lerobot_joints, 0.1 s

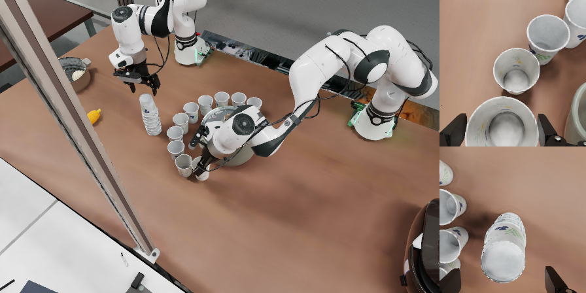R joints 51 4 -33 -120 2 122 -3, 517 -351 230, -2 -1 -100, 35 -94 0, 89. L joints -39 48 5 -75 -36 138 70, 642 6 131, 6 -47 -88, -99 -15 1, 76. Camera 1142 422 1090, -51 -33 -80, -53 85 -1
{"right_j1.pos": 51.4, "right_j2.pos": 3.8, "right_j3.pos": -32.9, "right_j4.pos": -120.4, "right_j5.pos": 2.2, "right_j6.pos": 122.2, "right_j7.pos": -2.7, "right_grip.pos": 100, "left_j1.pos": -39.2, "left_j2.pos": 47.6, "left_j3.pos": 5.3, "left_j4.pos": -75.3, "left_j5.pos": -36.2, "left_j6.pos": 137.6, "left_j7.pos": 69.6, "left_grip.pos": 85}

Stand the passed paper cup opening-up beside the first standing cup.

{"right_j1.pos": 51.3, "right_j2.pos": 5.8, "right_j3.pos": -32.8, "right_j4.pos": -121.6, "right_j5.pos": 3.8, "right_j6.pos": 125.9, "right_j7.pos": -3.8, "right_grip.pos": 100, "left_j1.pos": -37.5, "left_j2.pos": 52.2, "left_j3.pos": 2.8, "left_j4.pos": -72.8, "left_j5.pos": -37.8, "left_j6.pos": 141.3, "left_j7.pos": 73.0, "left_grip.pos": 40}
